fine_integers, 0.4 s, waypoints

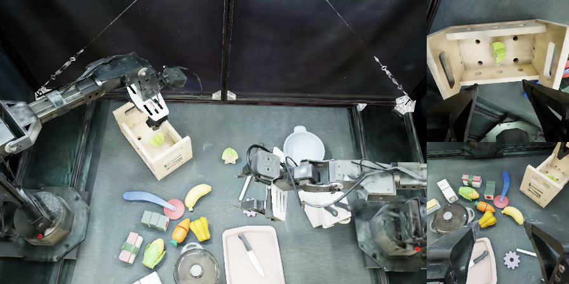R 32 -34 250, 5 81 -58, 100 -7 0, 58. L 260 205 162, -1 0 -100, -79 -61 1, 58. Camera -238 18 1021, 45 1 -89, 3 -100 0
3193,-3380,25005,-17164,-15989,-8765,5804,26019,20478,16194,28190,-13785,-220,5772

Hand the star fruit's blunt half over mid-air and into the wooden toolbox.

3184,-3382,25001,-17163,-16001,-8763,5828,26117,20363,16611,28131,-13762,-68,5796
